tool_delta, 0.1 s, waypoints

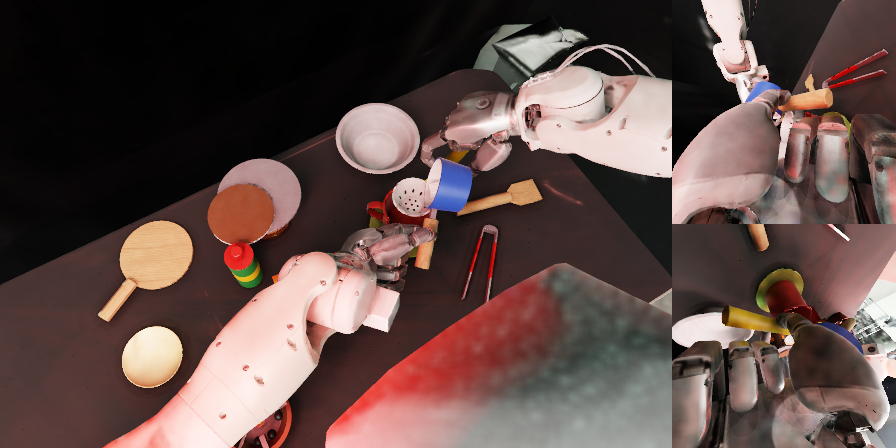R 180 694 399, -26 93 -24, 70 1 -72, 16, tips -41 -85 195, -38 -108 195, -23 -78 100, -3 -80 92, 15 -86 82. L 141 657 268, 97 11 22, -18 92 35, 16, tips -40 88 191, -40 114 194, -19 78 98, 0 79 92, 19 85 82. Camera 817, 0 92 40, 100 0 0

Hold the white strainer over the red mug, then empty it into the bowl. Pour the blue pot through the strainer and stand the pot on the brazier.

R501500499500500500484m500500500 L500496505511484487484m500500500r500500500
